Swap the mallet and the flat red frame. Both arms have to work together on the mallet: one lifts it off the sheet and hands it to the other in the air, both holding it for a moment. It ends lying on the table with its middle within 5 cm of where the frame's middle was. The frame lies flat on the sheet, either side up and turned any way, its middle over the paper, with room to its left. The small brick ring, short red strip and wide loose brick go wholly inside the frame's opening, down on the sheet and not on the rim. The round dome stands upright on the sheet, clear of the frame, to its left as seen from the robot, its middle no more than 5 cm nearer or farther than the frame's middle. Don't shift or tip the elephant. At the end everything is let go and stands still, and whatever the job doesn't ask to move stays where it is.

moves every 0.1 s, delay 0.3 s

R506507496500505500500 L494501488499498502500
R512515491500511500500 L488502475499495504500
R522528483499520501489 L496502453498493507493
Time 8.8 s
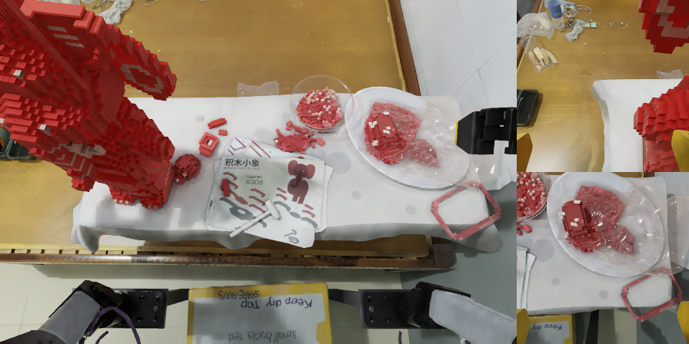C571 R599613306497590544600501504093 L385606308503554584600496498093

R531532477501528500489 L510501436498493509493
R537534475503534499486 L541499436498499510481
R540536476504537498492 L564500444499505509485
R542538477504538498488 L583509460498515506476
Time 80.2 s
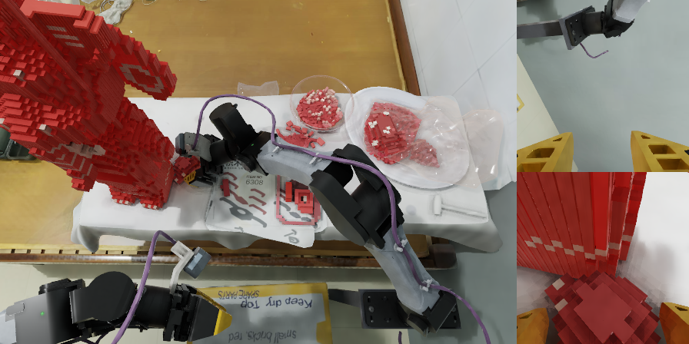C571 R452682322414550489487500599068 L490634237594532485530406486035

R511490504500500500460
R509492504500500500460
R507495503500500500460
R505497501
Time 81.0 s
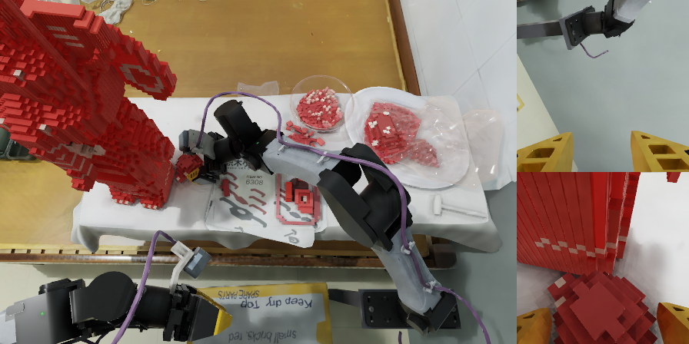C571 R454680322414550490488499599065 L490634237594532485530406486035

R503497501
R502500500
R501502499
R500502498
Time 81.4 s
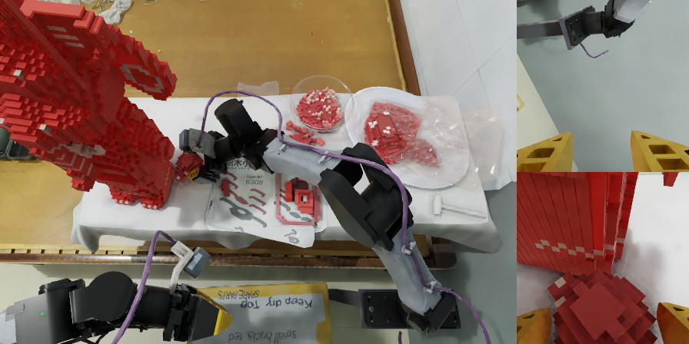C571 R455678323414550490488499599065 L490634237594532485530406486035

R500502499
hold
hold
hold
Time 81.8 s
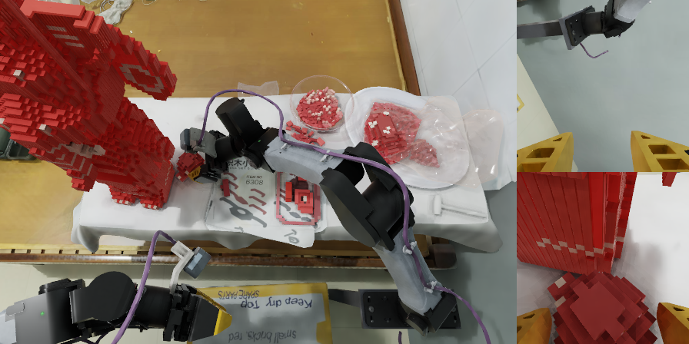C571 R455678323414550489487499599065 L490634237594532485530406486035

R501503504499502500490
R504505507497504500490
R506508510495505500490
R507511512494507500490
R505513510495506500490
R502515506496505500490
R500515503497503500490
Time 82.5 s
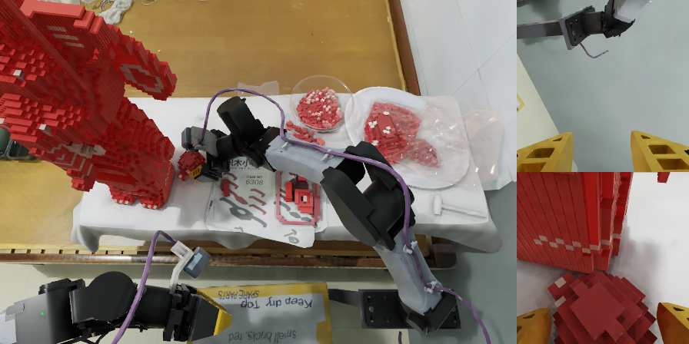C571 R456679324414550490489500599065 L490634237594532485530406486035

R500515502497503500490
R500515502498503500523
R500515502498503500523
R500515502498502500520
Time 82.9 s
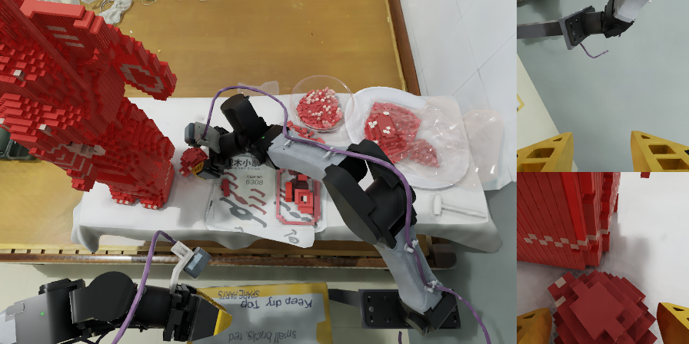C571 R457679326414550491492503600065 L490634237594532485530406486035

R500515501498502500500
R500516501498502499500
R501517500498502499500
R500517500499498496500
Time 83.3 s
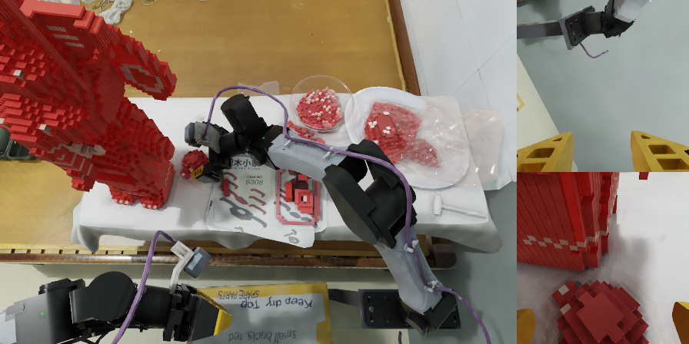C571 R457678326413549492492503600086 L490634237594532485530406486035

R499515499501495493500
R497509499503491491500
R495502499506488490500
R496500497506486490500
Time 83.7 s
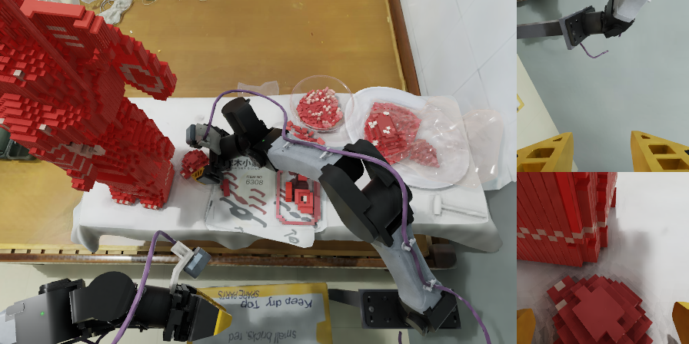C571 R457682326413549491493505600086 L490634237594532485530406486035

R498505493505484488500
R500510488503485488500
R501512484502487488500
R504510483500490490500
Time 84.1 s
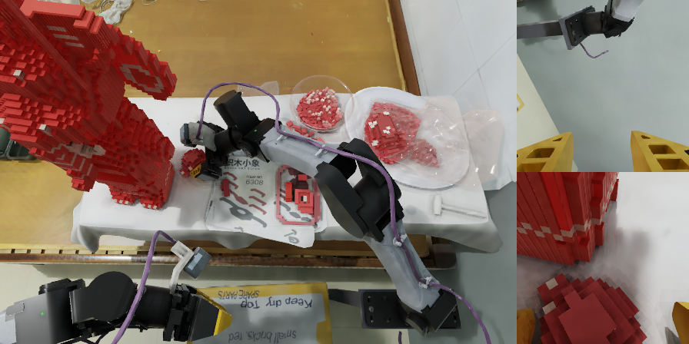C571 R455683328417555488485499599086 L490634237594532485530406486035

R503506485500493493500
R502502488500495495500
R500500491500496496500
R500499492501496497500
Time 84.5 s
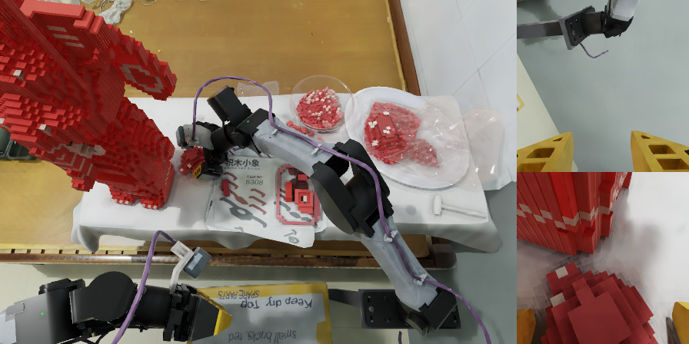C571 R455685327423561482476499597086 L490634237594531485530405486035

R499498493501496497500
R499498494501497497500
R499500495
R501503497
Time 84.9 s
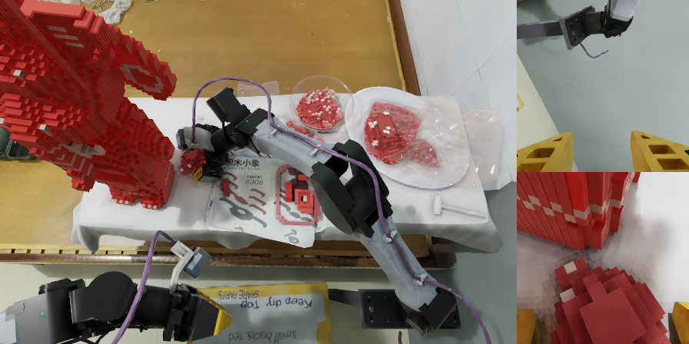C571 R455686326424562480474499597086 L490634237594531485530405486035

R502504499
R502502502
R501500502
R500499502
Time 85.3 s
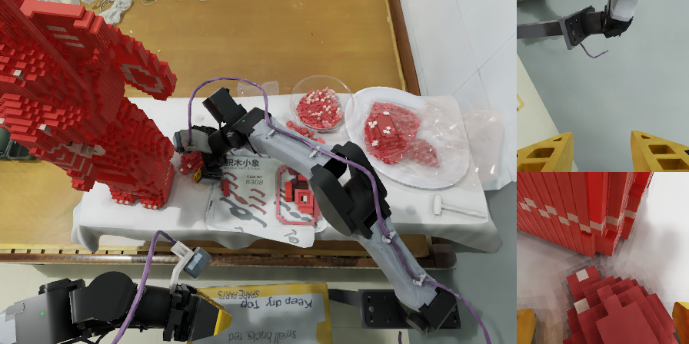C571 R455685324426564478471499596086 L490634237594531485530405486035

R500499502
R500498502
R500498502
R500499502
hold
R499498501
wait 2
R499499501500500501460
R499499501500500501460
R499499501500500501460
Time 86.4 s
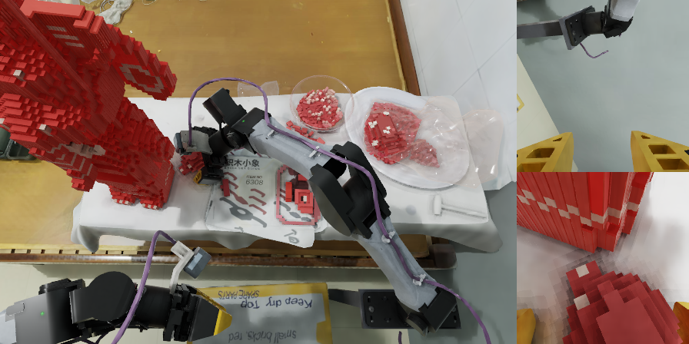C571 R455686324427565478471500596086 L490634237594531485530405486035

R499499500500500501460
R499499500500500501460
R499499500500500501460
hold
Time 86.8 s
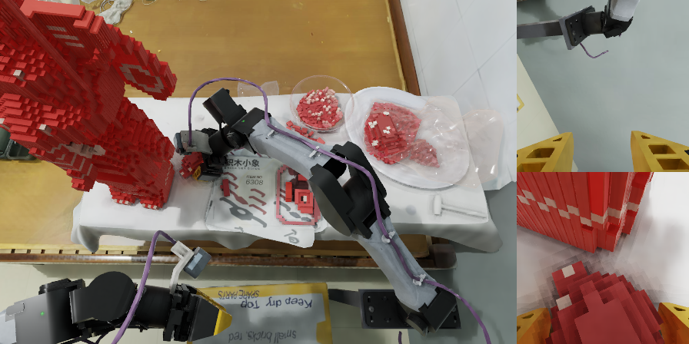C571 R455686324427565478471500596066 L490634237594531485530405486035

hold
hold
hold
hold
hold
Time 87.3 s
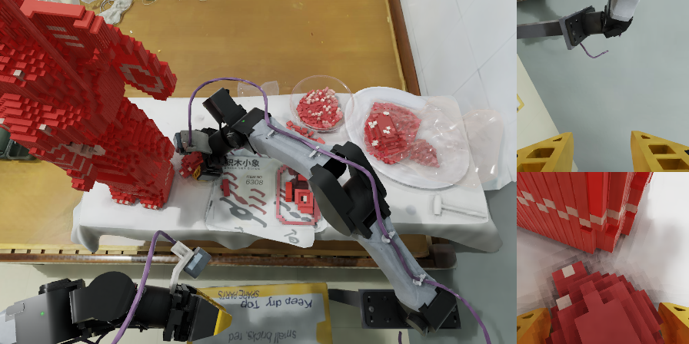C571 R455686324427565479471499596066 L490634237594531485530405486035

hold
R504495500
R507489501
R514477501
R521466501
R534460495499501500490
R543452488500501501490
R548455477501502503490
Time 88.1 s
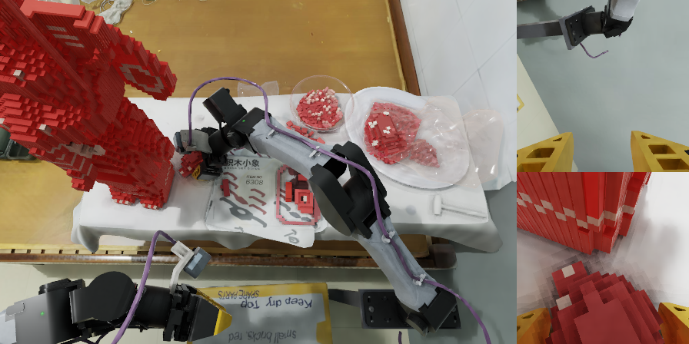C571 R455686325427565479472499596066 L490634237594531485530405486035

R547462472504502505490
R546471469505502506490
R545477471505503507490
R541481476506503507490
